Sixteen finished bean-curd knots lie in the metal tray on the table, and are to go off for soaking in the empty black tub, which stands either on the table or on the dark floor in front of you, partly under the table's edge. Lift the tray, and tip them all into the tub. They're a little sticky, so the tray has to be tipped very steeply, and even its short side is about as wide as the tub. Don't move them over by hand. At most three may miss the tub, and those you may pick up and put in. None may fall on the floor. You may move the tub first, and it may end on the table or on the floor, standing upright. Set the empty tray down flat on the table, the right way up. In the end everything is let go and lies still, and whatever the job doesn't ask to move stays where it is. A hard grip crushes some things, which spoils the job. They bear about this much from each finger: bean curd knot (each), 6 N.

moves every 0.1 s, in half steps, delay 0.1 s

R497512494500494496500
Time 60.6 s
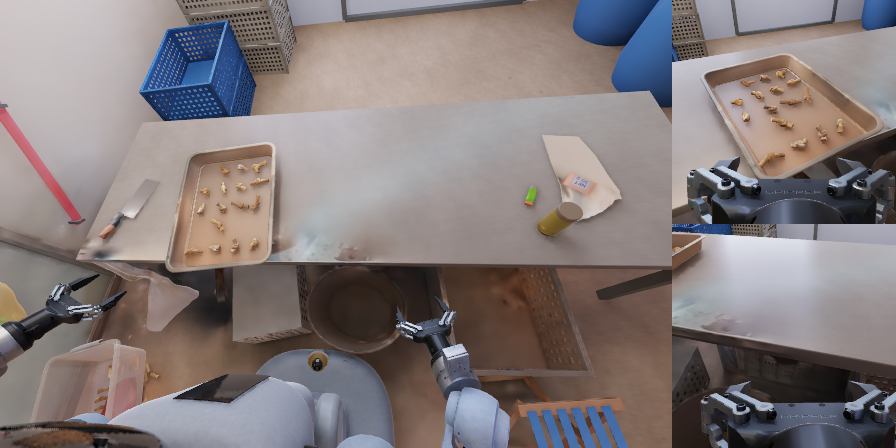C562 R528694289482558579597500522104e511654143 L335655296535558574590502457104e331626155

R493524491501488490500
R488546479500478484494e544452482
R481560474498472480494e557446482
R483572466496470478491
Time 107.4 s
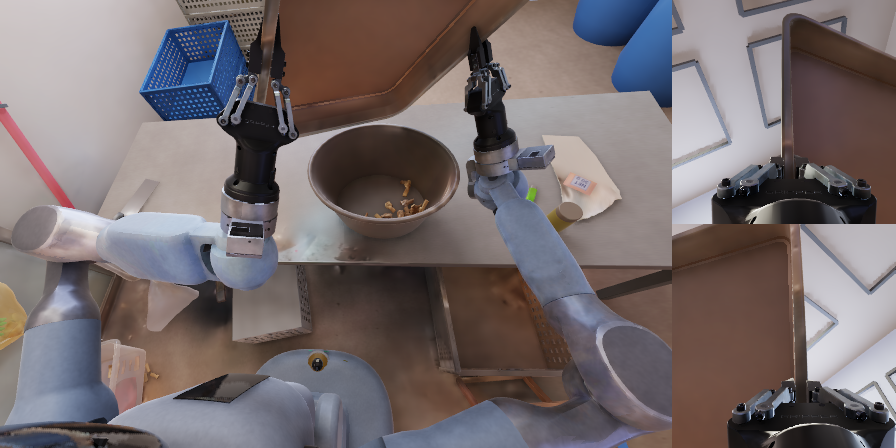C562 R543566369467420550569515571012e575610243 L476535332532427561589544506012e363597300

R476506498491498495490 L473504507489500495490
R478506498489498495490 L473504507489500495490
R478504498491498495490 L472504505491500495490
R478504498491500495490 L472504505491500495490
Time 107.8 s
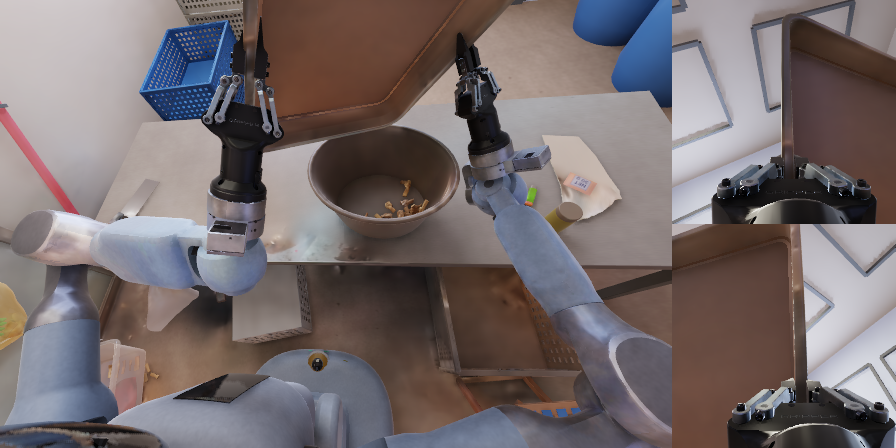C562 R538568370464425555569518570012e576608240 L470536334529431566591542504012e360600299

R478506498491500495490 L473504507491500495490
R478506496492498497490 L472504505491500495490
R478506498492498497490 L472504505491500495490
R478504498491500495490 L473502507491500495490
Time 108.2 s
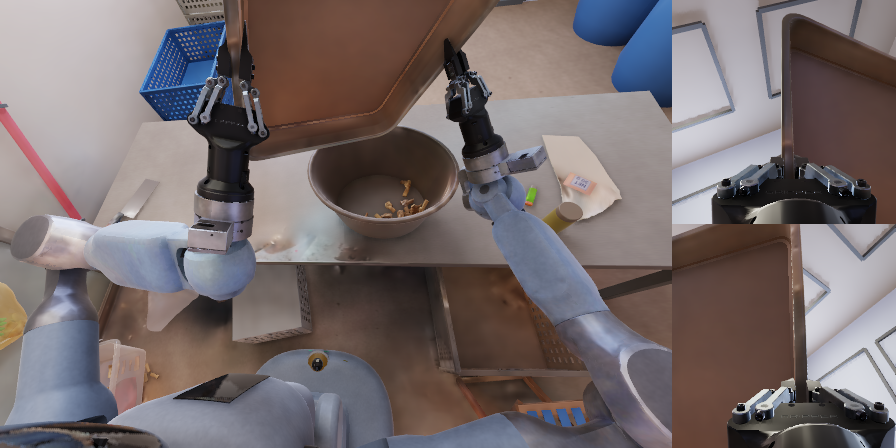C562 R533570370461430560569521569012e577606237 L465538336527435571592539501012e357602299

R480504496491500495490 L473502507491500495490
R480504496492500497490 L474504505491500495490
R478506496492500497490 L472504505491500495490
R478504496492500497490 L472504505492502497490e477490488
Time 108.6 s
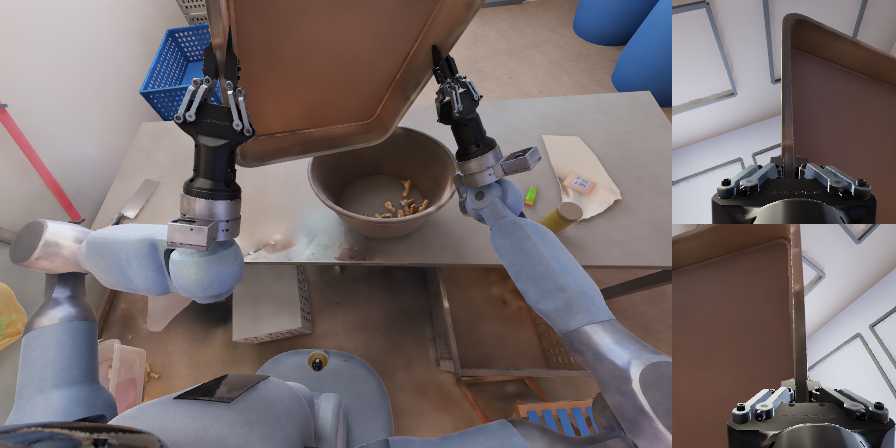C562 R529572370460435565570524568012e578605234 L459539339524439576593537499012e354604297

R478504496491500495490 L472504505492502497490e475486488
R480502496491500495490 L474502505494500497490
R482502496492500497490 L476502504493500495490
R480506496492500497490 L474504505491500495490
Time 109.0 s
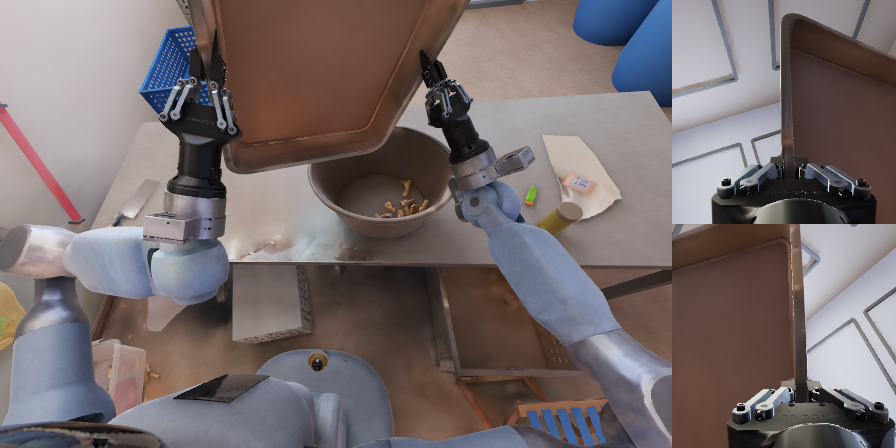C562 R524574370458441569571527566012e579604231 L454541341523444580594535497012e349603295

R478506496492500497490 L474504505491500495490e477488486
R478502496494500497490 L474504505492502497490e472484485
R480502496494500497490 L474502505494502497490
R480502496491500495490 L474504505494502497490
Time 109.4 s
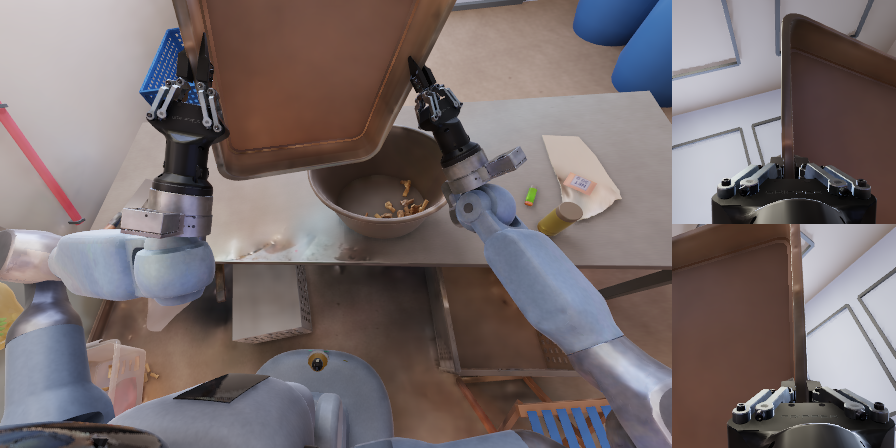C562 R520576370457447573571530564012e579603229 L448543343522449583595532494012e345602293

R482504496491500495490 L477504506491500495490
R480504496492500497490 L475504507491500495490e476486484
R480504496494500497490 L476504504494502497490e472480481
R479502494494500497490 L476502502494502497490
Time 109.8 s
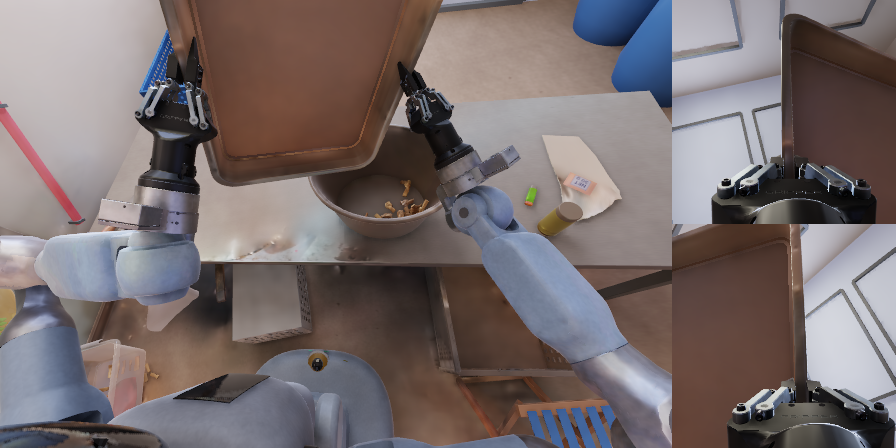C562 R515578370455453576572532562012e580603227 L443545345521455587595529492012e341602290

R480504496492500497490 L476504504492500497490
R480502496494500497490 L476504504494500497490
R480502496494500497490 L474504505494502497490
R480504496491500495490 L475508507492502497490e472484477
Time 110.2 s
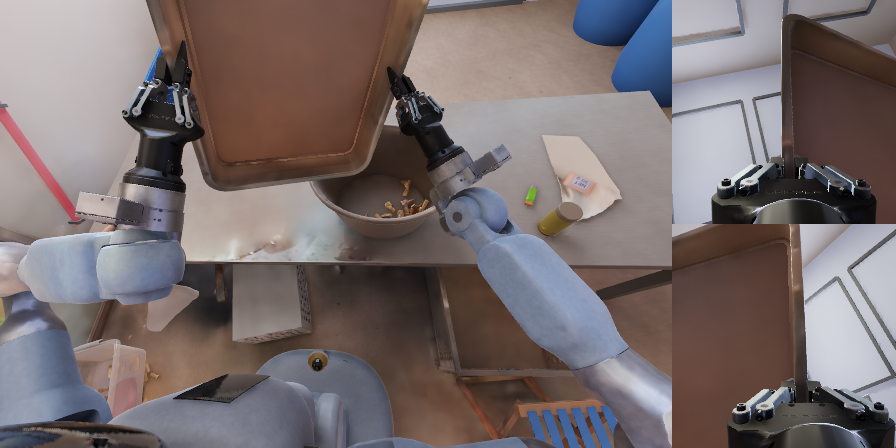C562 R511580370455459579572535559012e580602226 L438546347520460589596526490012e336601287

R482502496493500495490 L475506507493500495490e474480476
R482500496494502497490 L476502504494500497490
R480502496494500497490 L476502504494500497490
R479498494496500496490 L476502502494500497490
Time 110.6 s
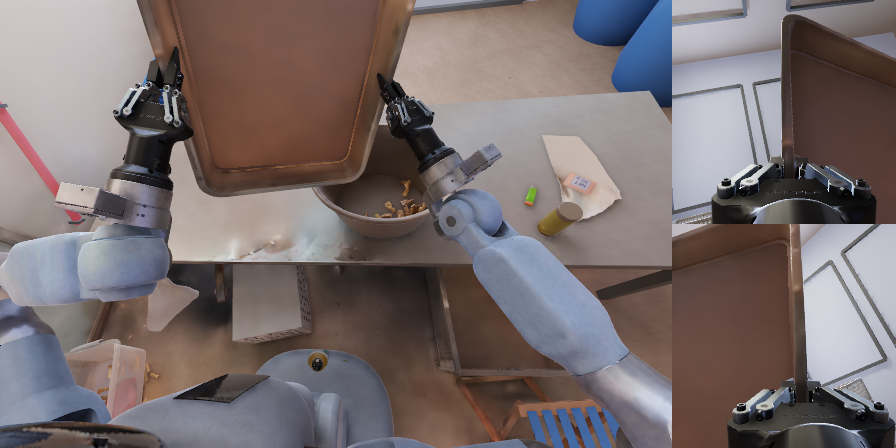C562 R506583370454466582573537557012e580602226 L433549350519466592597523488012e331599283

R482500496494500497490 L476504504494502497490
R482502496494500497490 L477506506494502497490e475490474
R482500496494500497490 L474506505493500495490e477486474
R482498496494500497490 L474504505494500497490
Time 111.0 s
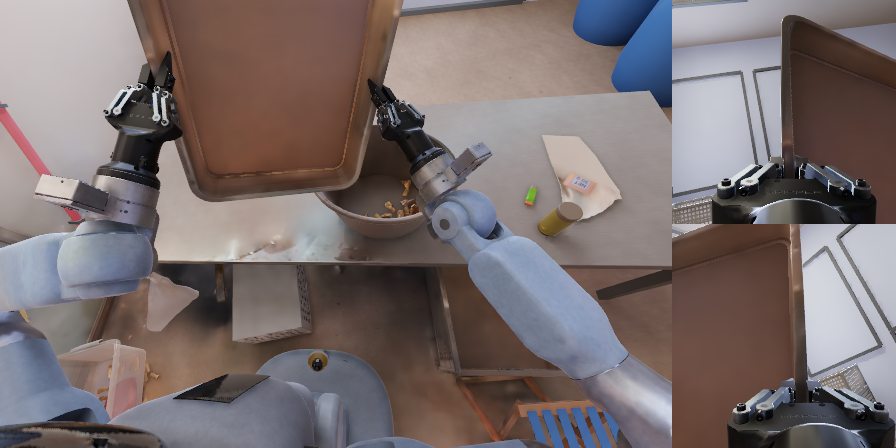C562 R502585369453473584574539554012e580601226 L428552351519471594597520487012e327599278

R480498496494500497490 L476504504494500497490
R480500498496502496490 L475504507494500497490
R480498498496502496490 L475504507494500497490
R480500498493500495490 L475506507493500495490
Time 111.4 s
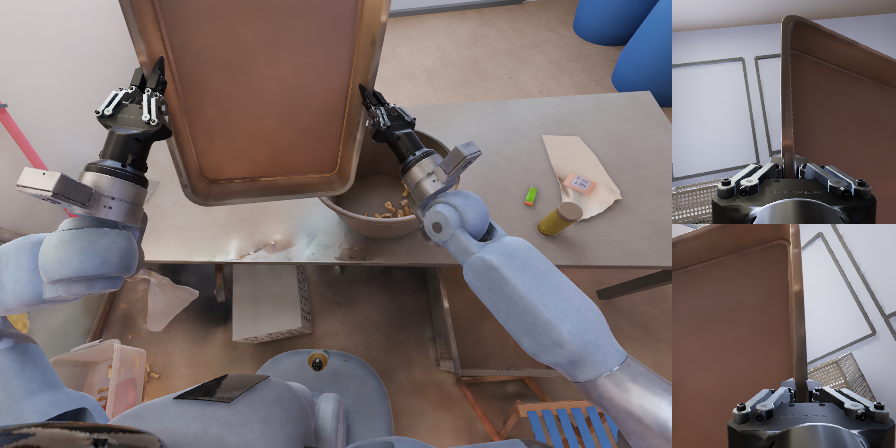C562 R498586369453478585575541552012e580601226 L424554353519476595597518486012e323598275

R482500498494500497490 L477508506493500495490
R480502498496500496490 L477508506494500497490e479492474
R480502498496500496490 L475508507494500497490e479492472
R480500500494500497490 L475506507494500497490
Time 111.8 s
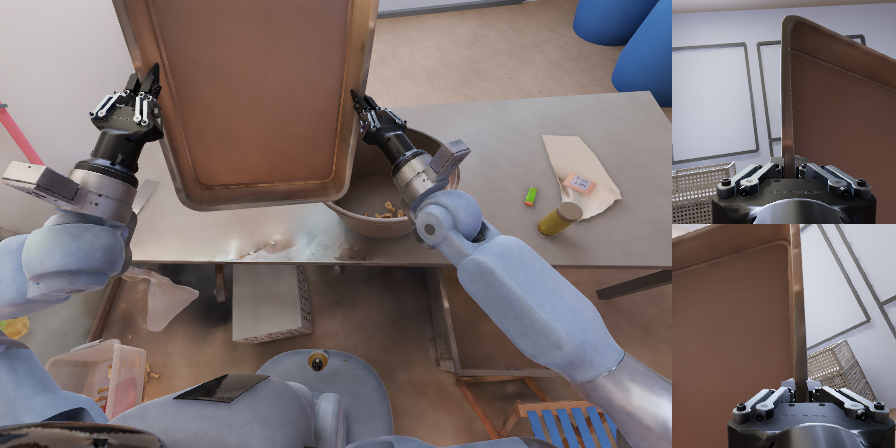C562 R494589369453485587576542549012e580600227 L418557355518482597598515484012e319598270

R480500500494500497490 L475508508494500497490
R480498498496500496490 L475506508496500496490
R482500498496500496490 L477508508494500497490
R482502498496500496490 L477510506493500495490
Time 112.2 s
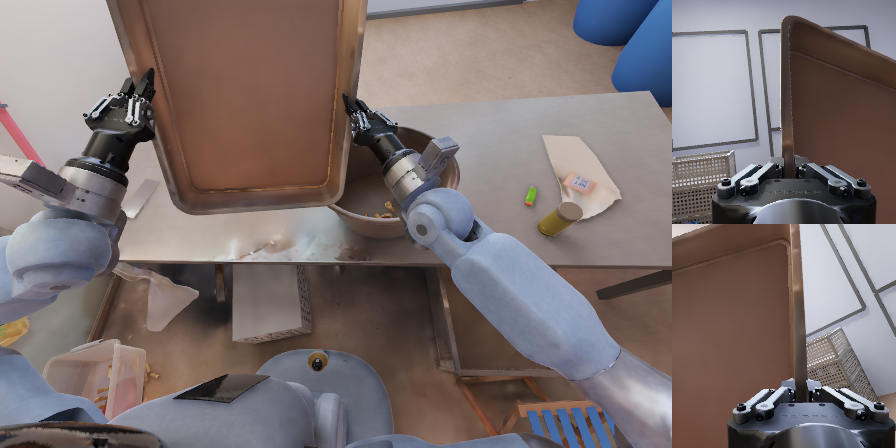C562 R490591368452491588577544546012e579600229 L413560356518487597598512483012e316599265

R480500498496500496490 L475508507493500495490
R480502500496500496490 L475510507493500495490
R482502500496500496490 L477510508496500496490
R482502500493500495490 L477510508496500496490
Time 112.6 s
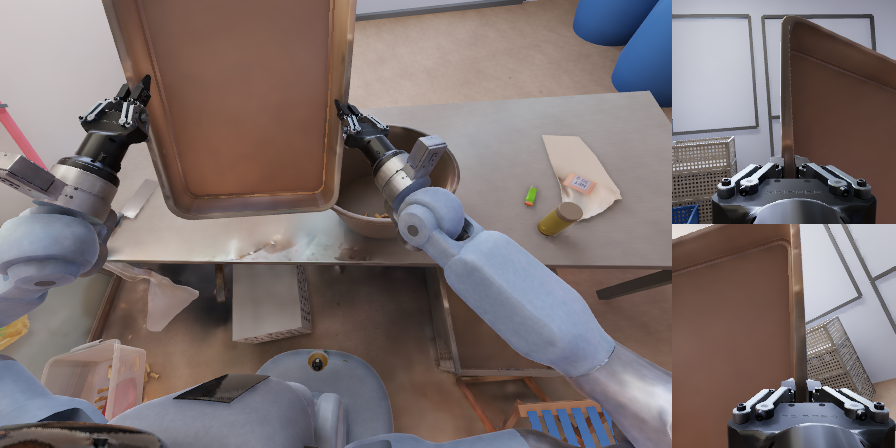C562 R486594368452497588578545544012e579599231 L409563358518493598598509482012e313600260

R480502498493500495490 L475510507494500497490
R480500498496500496490 L475508507494500497490
R482502500496500496490 L477508506494500497490
R482502500496500496490 L479510508493498495490
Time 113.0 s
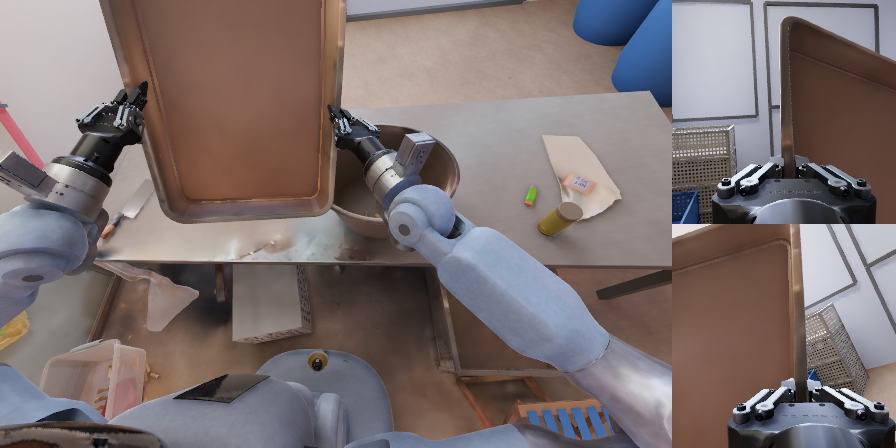C562 R482596368452504588579545541012e578598234 L404567359518498598598506482012e311601256

R482502500498500496490 L478512506495498494490
R482504500498500496490 L478512506496500496490e487494473
R482504500496500496490 L477514506494500497490e487494471
R482504500496500496490 L477512506496500496490
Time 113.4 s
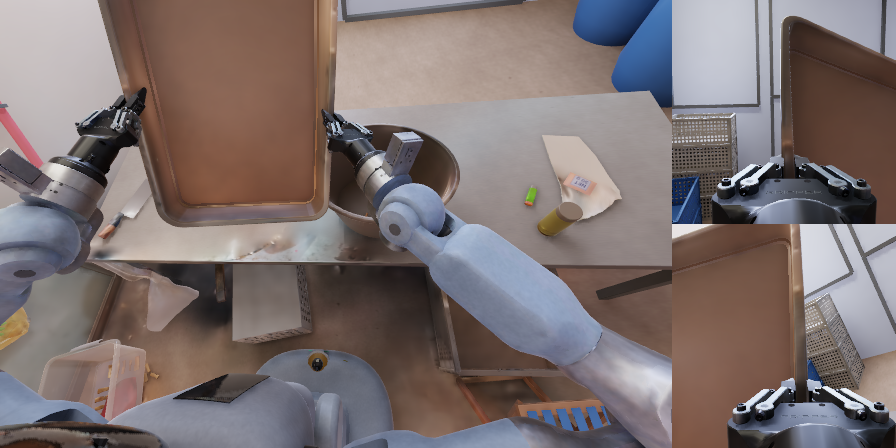C562 R479598368453508588580546539012e577597236 L400570361518502598598503482012e309601253

R482502502496500496490 L478512506496500496490
R482504502496500496490 L477514508494500497490
R484504502496500496490 L479514508494500497490
R484504502496500496490 L478514506496500496490
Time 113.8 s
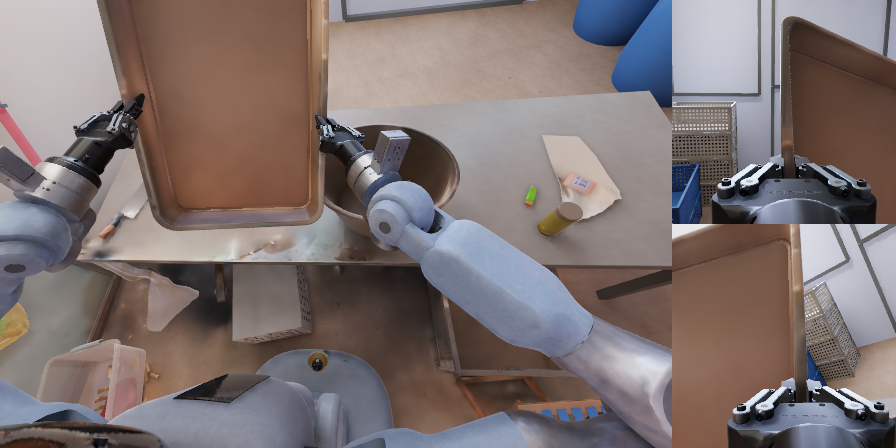C562 R474602368453514587581546536012e576595240 L396575362518507598598500482012e307601248

R484504502498500496490 L478516506496500496490
R484506502498500496490 L479518508496498496490
R484506502496500496490 L479518508494498497490
R484506502496500496490 L478518506493500495490
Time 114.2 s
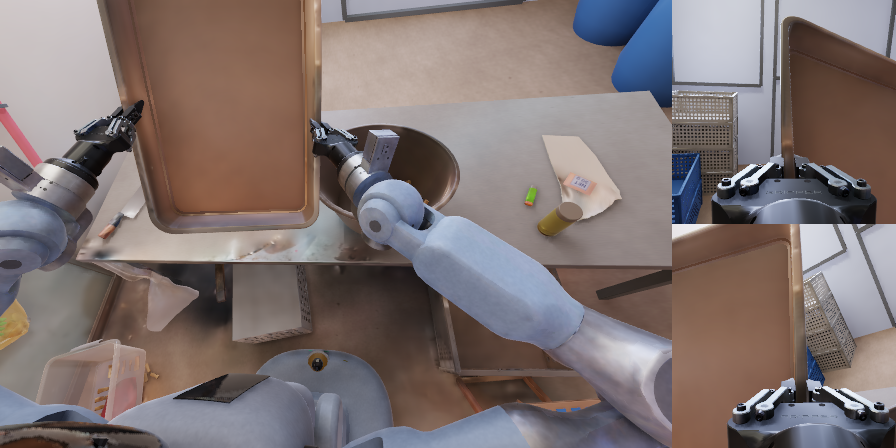C562 R471604367453519586582546534012e575594243 L392579363518511598598497482012e306602244

R484504502498500496490 L478516506495500494490
R484506504498500496490 L481518508496500496490
R484506504496500496490 L481516508496500496490
R484508504496500496490 L480518506494498497490
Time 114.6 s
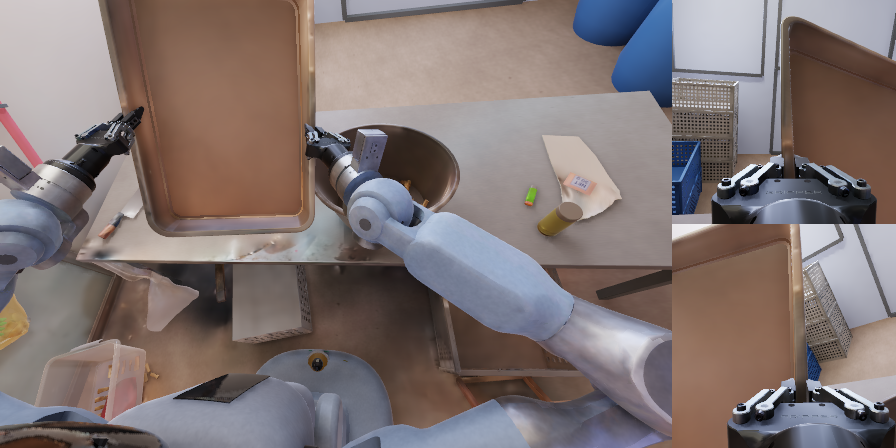C562 R467607367454524585583546532012e573593247 L388583364519515597598494482012e305603241

R484506504498500496490 L480518506496498496490
R486508503498500496490 L482518506496500496490
R486508503496500496490 L482520506496500496490
R486510503496498496490 L482520506496500496490
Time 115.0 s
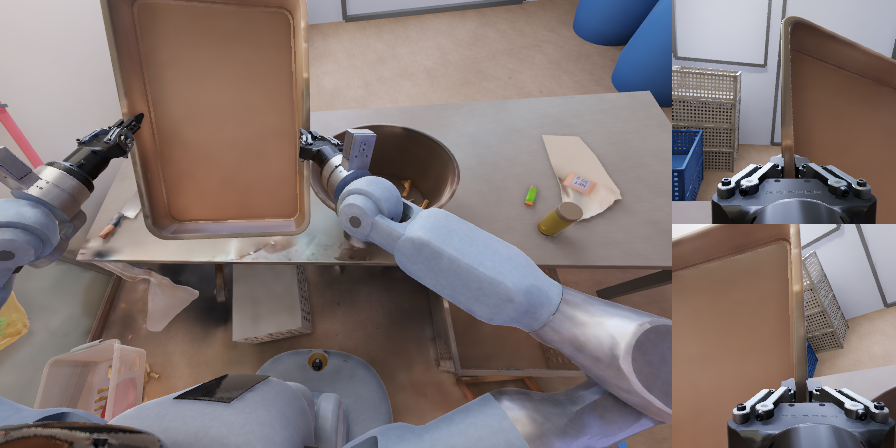C562 R464610367454528584584546530012e571592250 L384588365519519596598492483012e304603238

R484508506498498496490 L483520508496500496490
R484510506498500496490 L483520508494500497490
R484510504496500496490 L482520506494500497490
R486510503 L484518506496500496490
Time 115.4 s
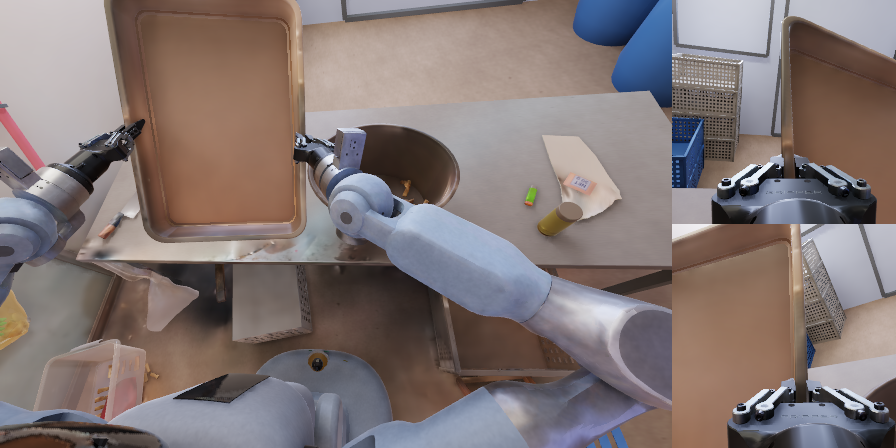C562 R461613367454533583584545529012e570591254 L380593366519523596598489483012e303604235

R486510505498500496490 L484518506496500496490
R486512505496500496490 L484522506496500496490
R486512505496500496490 L484522506496500496490
R486512505498500496490 L484520506496500496490
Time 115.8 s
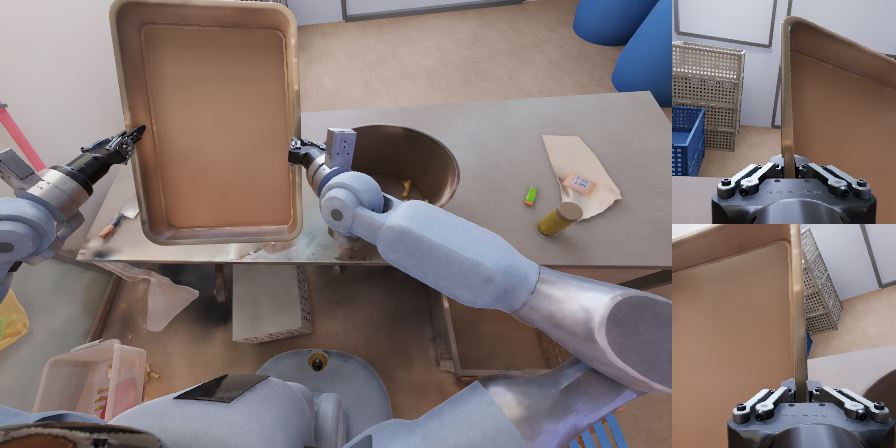C562 R458617368455537581585545527012e568590257 L377597367519526595598487484012e303604233

R486512505498500496490 L484520506496500496490
R486514505498500496490 L484520506496500496490
R486514505496500496490 L484520506496498496490
R486514505 L484522506496498496490
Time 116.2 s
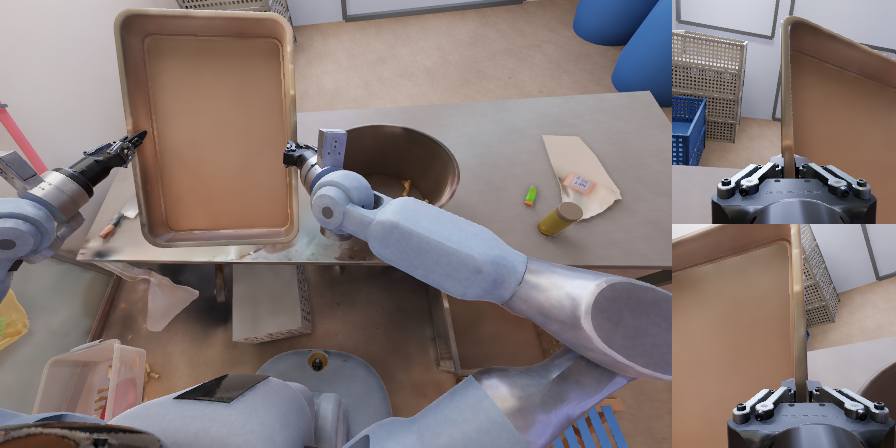C562 R455619368456540580586544526012e566589260 L374601368520529594598485484012e303604231

R487514507498498496490 L486520505496500496490
R487516507496498496490 L486520505
R486516505 L486520505496500496490
R486516505496500498490 L486522505
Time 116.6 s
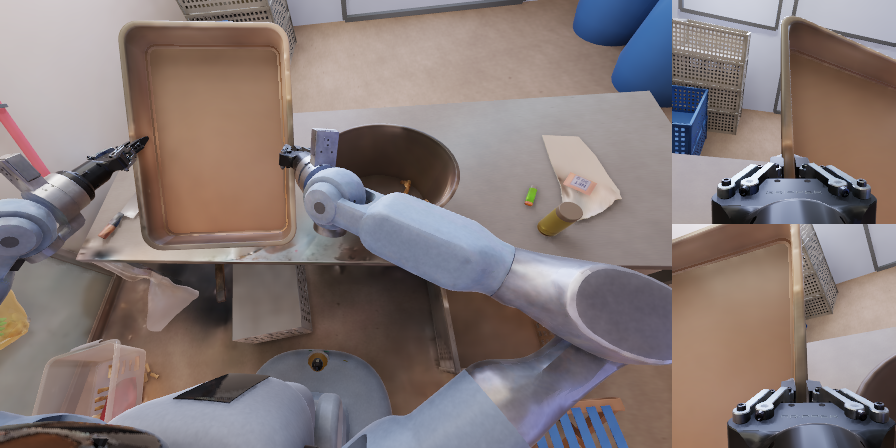C562 R452623368456544578586544524012e563588263 L370606369520532593597483485012e302605229

R486516505496500496490 L484522506496500496490
R486516505 L484522506496500496490
R486516505498500496490 L486520505496500496490
R489518507496500496490 L488520505496500496490
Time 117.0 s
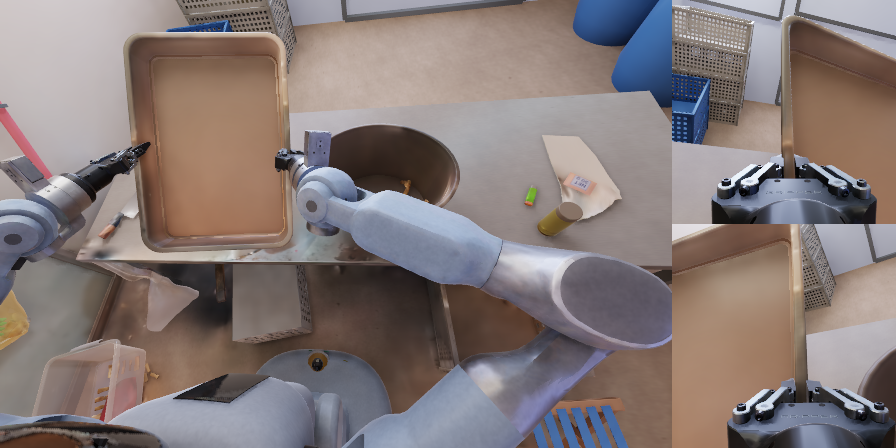C562 R449627369456547577587544523012e560588266 L367612370520536591597480486012e302605228

R489516507496498496490 L488520505496500496490
R489518507 L488522505
R487518507498500496490 L486522505496500498490
R487518507496500496490 L484522506496498496490
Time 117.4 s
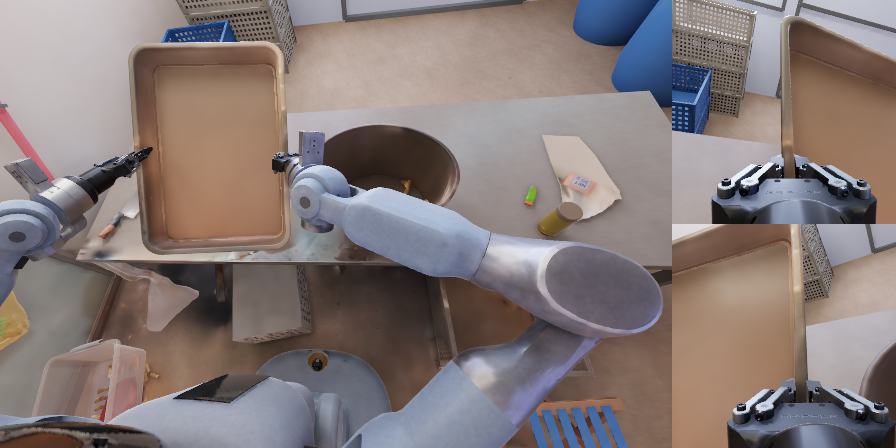C562 R446631369457551575588543521012e558588269 L364617370521539590597478487012e302605227

R487516507 L487520507496498496490
R489518507496500498490 L489520507
R489518507496498496490 L489520507498500496490
R489516507498498496490 L488520505496500496490
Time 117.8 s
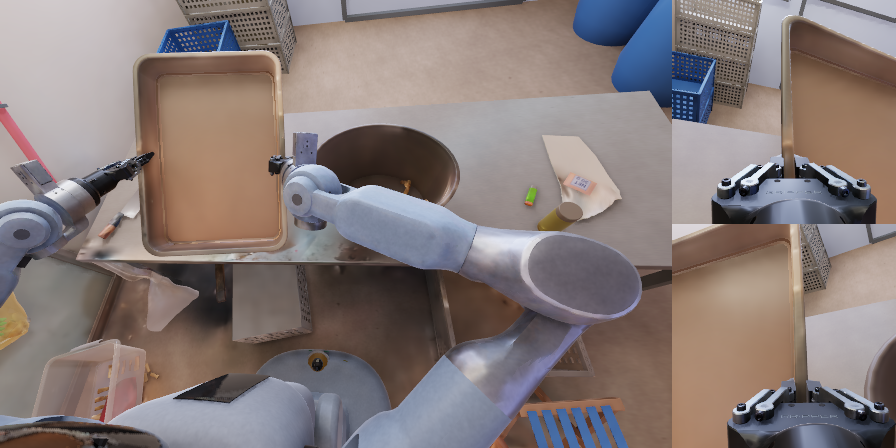C562 R444635370458554573588543520012e555588272 L361622371520542589597477489012e302605226

R487518507498500498490 L486520505
R487520507496500498490 L488520505496500496490
R489518507496500496490 L488522505
R491518507498500496490 L489520507498500496490
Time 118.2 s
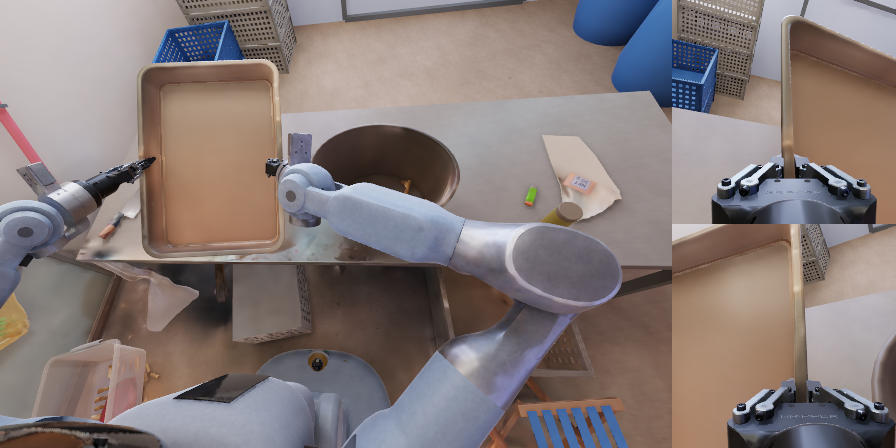C562 R441639370458557570589542519012e552588276 L358628372521545587596475490012e302605226

R489520507496498496490 L489522507496500496490
R489520507 L489522507
R489518509498500498490 L489520507498500498490
R489520507496500498490 L488520505496498498490
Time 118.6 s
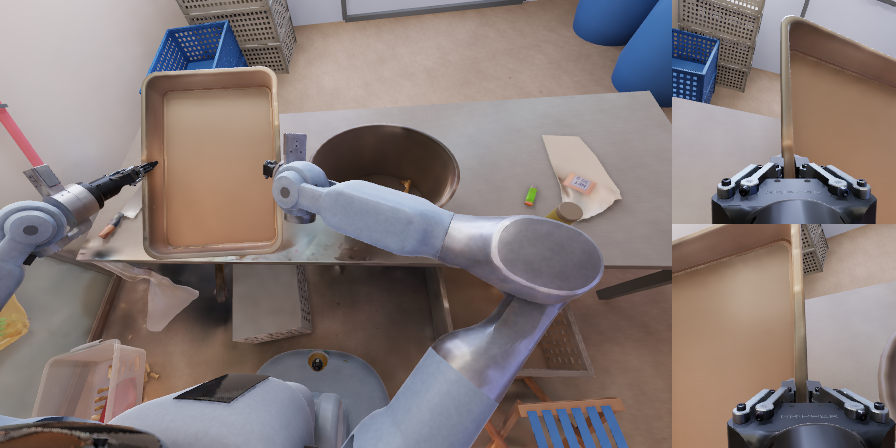C562 R438643371458560568589541518012e549588278 L355633373521547585596473491012e302605226

R489518509496500496490 L489520507496498496490
R489518509 L491522507
R489520509498498498490e487516513 L489522507496500496490
R489522507496498498490e487518513 L491522507
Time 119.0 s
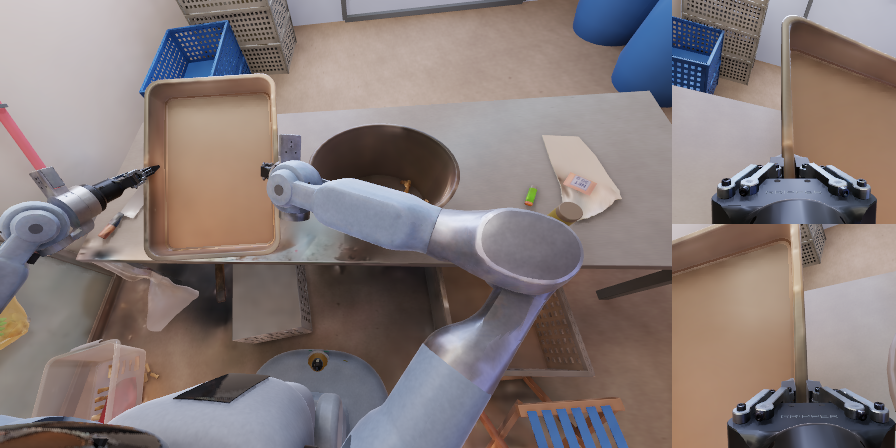C562 R435647372459563566590541517012e546589281 L352638373521550584596472493012e302605226

R489518509496500496490 L491520509498500498490
R489516509 L489520507496500498490
R489516509498500498490 L489520507
R489518509498498498490 L491522507498500496490
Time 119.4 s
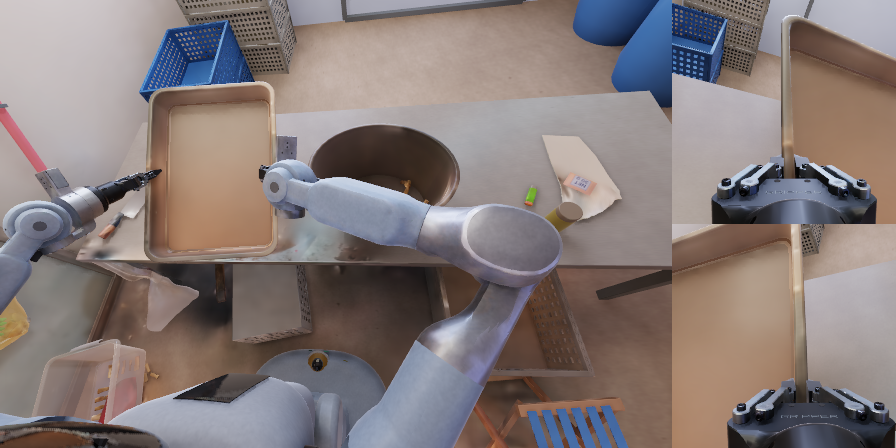C562 R433651372460566563590540515012e543591284 L350643374522553582595471494012e302606227

R491520509496498498490 L491524507496498496490
R491520509496500498490 L491522507
R489520509496500496490 L491522507496500498490
R489520507e483522514 L489522507496500496490
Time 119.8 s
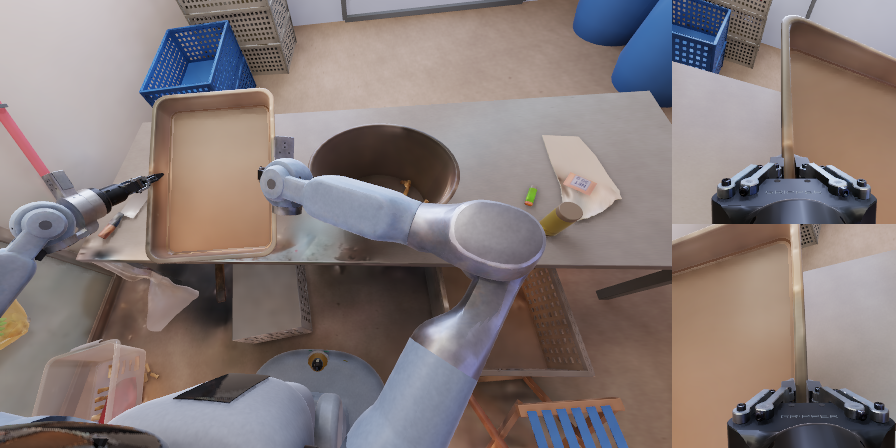C562 R431655373460568561590540514012e541592285 L348648375522555581595469495012e302606228

R491520509498500498490e487526511 L491522509
R489522509496500498490 L491522507498500498490
R489520509496498498490 L491520509496500498490e501490512
R491518509498498498490 L491520509496500498490e501490512
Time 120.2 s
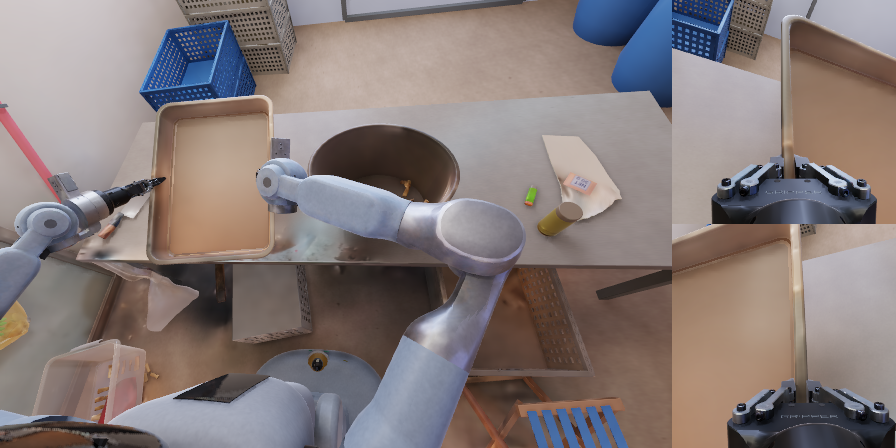C562 R428660374461571558591539513012e537595288 L345654375522558578595468497012e302606229

R491518509498500498490 L491518509498498498490
R489520509496500496490 L491520507498498498490
R489522509 L491522509498500496490
R491522509498500498490e485526510 L493522509498500496490
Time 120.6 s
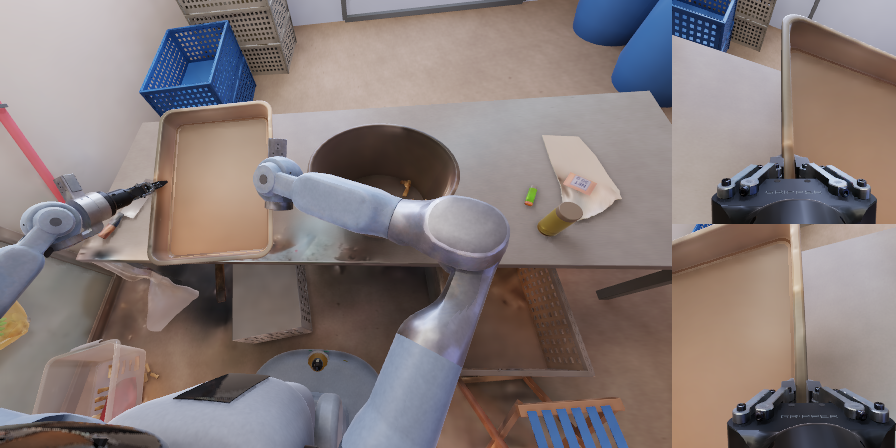C562 R426664375461574555591539512012e534597290 L342660376522561576594467499012e303605231

R491524507496498498490e487528509 L493522507496500498490
R491522507496498498490 L493522507496500498490
R491520509498500498490 L493520509
R491520509498500498490 L491522507498500498490
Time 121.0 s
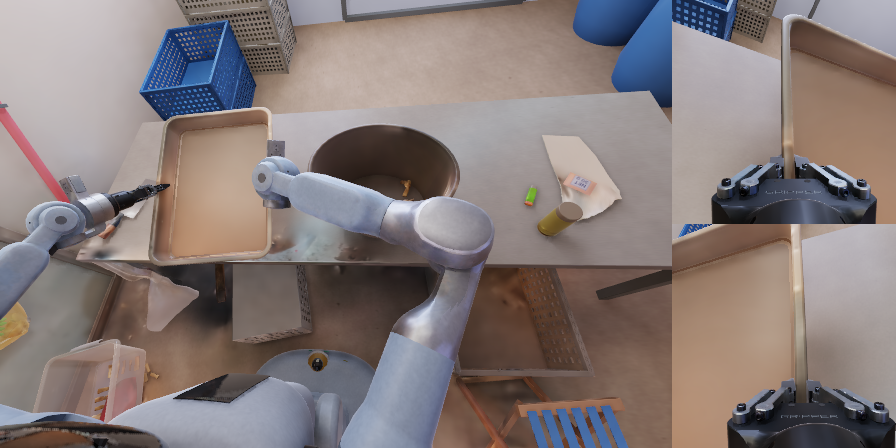C562 R424669375462576553592538511012e531601292 L340665377523563574594466500012e303605233

R491522507496500496490 L493524507496500496490
R491524507 L493524507
R493524509498498498490e485526508 L493524507498500498490
R493524509496498498490e486528505 L495524507496500498490
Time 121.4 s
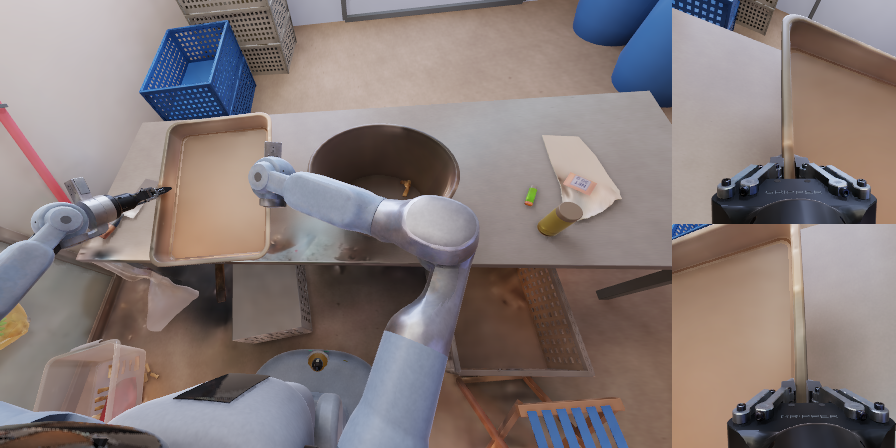C562 R421674376462578550592538510012e527603293 L338671377524565572594465501012e303606235

R493522509 L495522509
R491520509498500498490 L491522509498498498490
R491522509496500498490 L493524507498498496490e504490516
R491524507 L493524507498500496490e504488516
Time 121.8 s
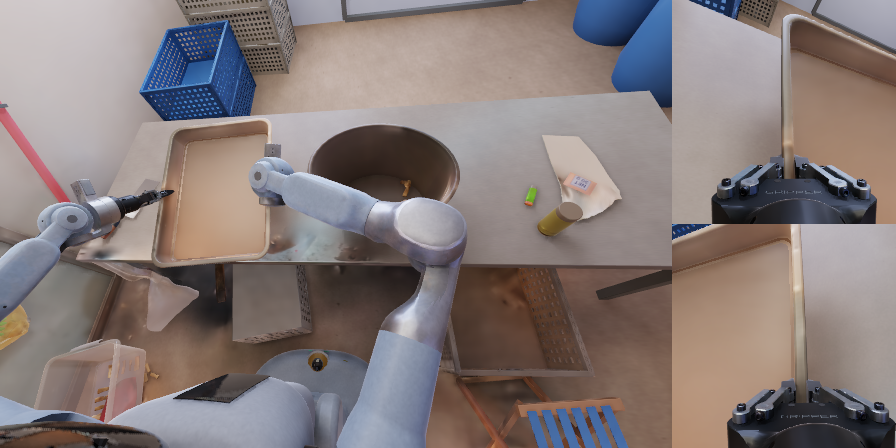C562 R419678377463580547592537509012e524607295 L336676378524567570593464503012e304606238

R493524507498500498490 L493520507498500498490
R493524509498500496490 L495520509498500500490
R495524509 L495522509498500498490
R495526507498500498490 L497524506
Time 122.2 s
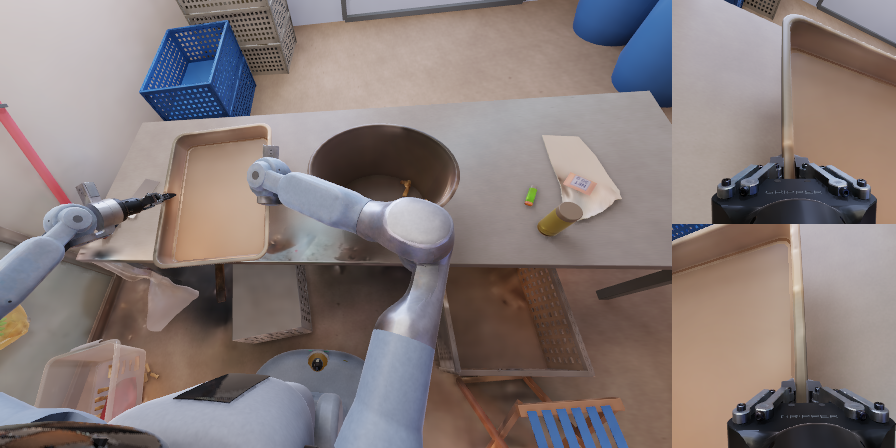C562 R417682377463581545593537509012e521608296 L334681378524569568593463504012e305605240

R495528507496498498490 L497526506498500498490
R495526507 L495526507496500498490
R495524507498500498490 L497524506
R494526505 L494524505
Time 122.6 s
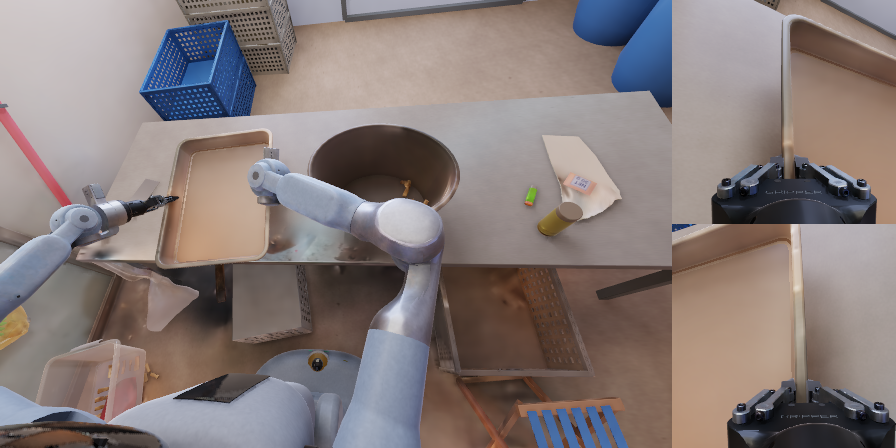C562 R416688378464583543593536508012e517610297 L332687379525571566593463505012e305606243

R495528507498498498490 L497526506498500498490
R497528506 L499526506e508492521
R496526504498500498490 L499526506e506492520
R496528504 L497524506498500500490
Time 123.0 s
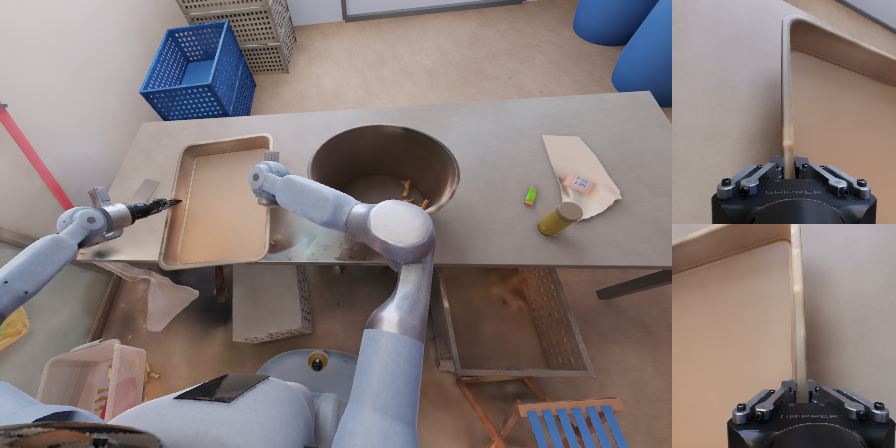C562 R415693378464584541593536507012e514613297 L331693379525572565592462506012e306606246

R497528506498500498490 L497524506
R496528504 L499526506500500498490
R496526504500498496490 L498526504
R499526506 L501524506500500498490
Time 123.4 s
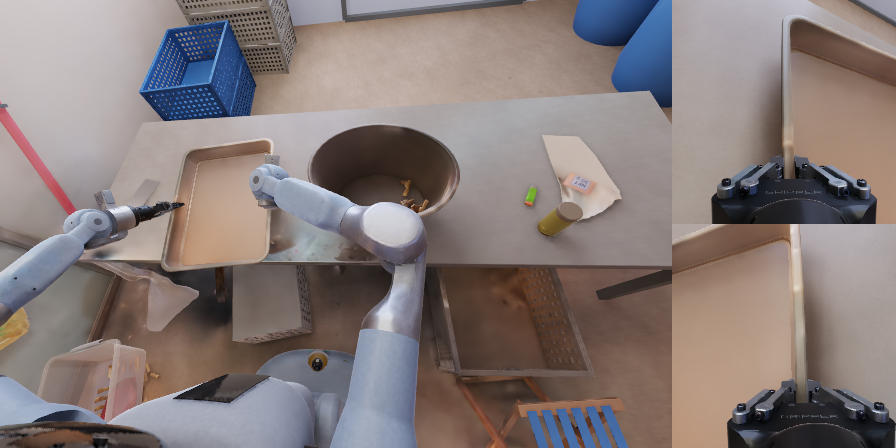C562 R413699379465585539593536507012e512615298 L330699379525573564592462507012e308606249

R498526504 L501522506e508496521
R502524504 L503518506e508492519
R500520502e492494503 L503512506
R500510504e492488503 L503502506
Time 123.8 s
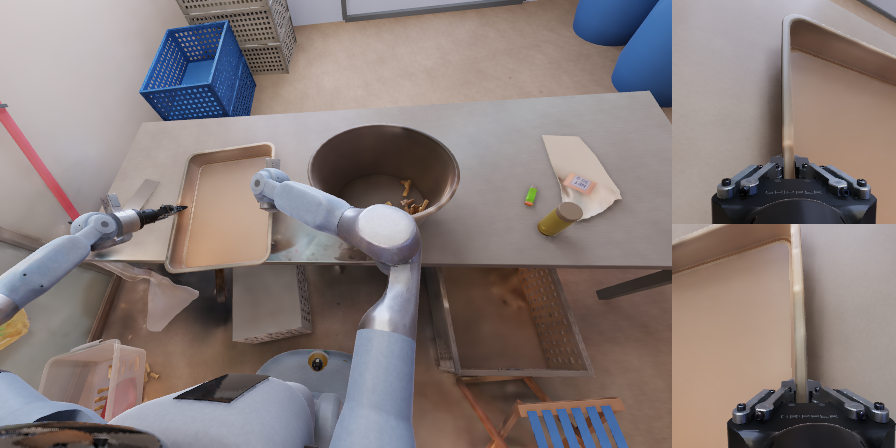C562 R413704379465585539593535507012e510617298 L329704379525573563592462508012e309606252

R503502506 L505500506
R502502504500500498526 L504500504500500500526
R502502502500500498526 L504498504500500500526
R502502500500498500521 L506498503500500500521
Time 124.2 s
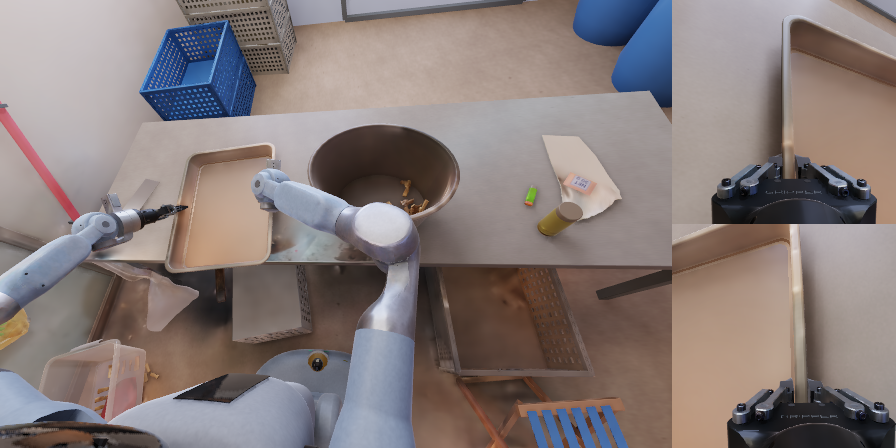C562 R413704379465585539593535506015e509615298 L329705380525573563592462508015e309606252

R500502498500498500506 L504500504502500498506
R504504500 L504500502
R504504500 L500504498
hold
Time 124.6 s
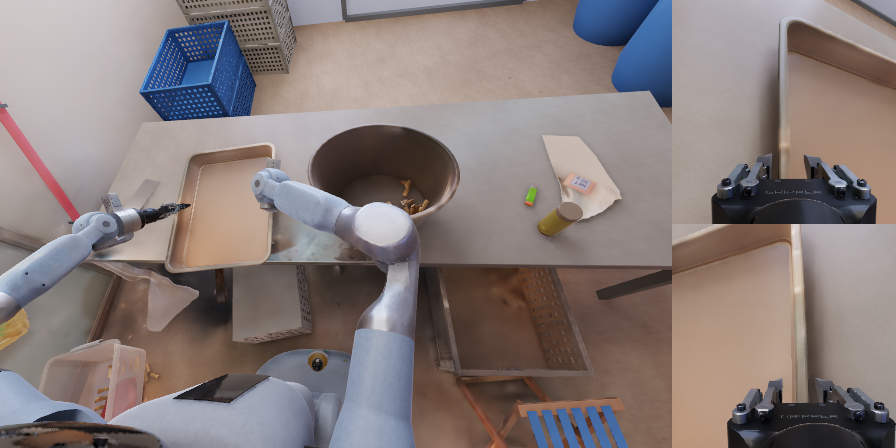C562 R413704379465585539593535507036e509615298 L330704380526573564592461507036e309606252

R509484491 L495486486
R516466482 L489468473
R521430472502500500500 L479440454
R522408460504500502500 L480420444504500500500
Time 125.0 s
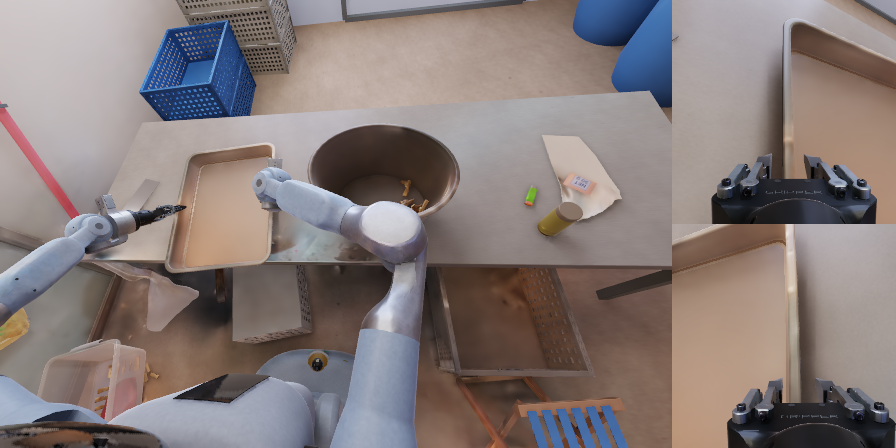C562 R416700377466586539594534506036e514613297 L327701376525573563592461508036e307605246

R523396452510502503500 L478406440510498501500
R523396446514502503500 L482404437514496501500
R513412447516502502500e558486476 L489414449518496498500
R508428455516502502500e546500479 L494428460520496498500
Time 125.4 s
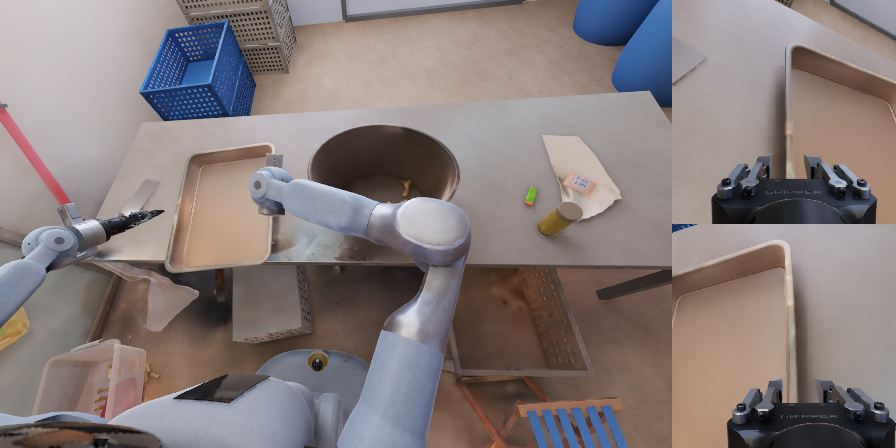C562 R423681369467582547594534506036e526605294 L321684363522569569592462508036e302604226

R497466468508500503500 L502460480512498499500
R495488486 L505486493
R498496498 L506494501
L502496502
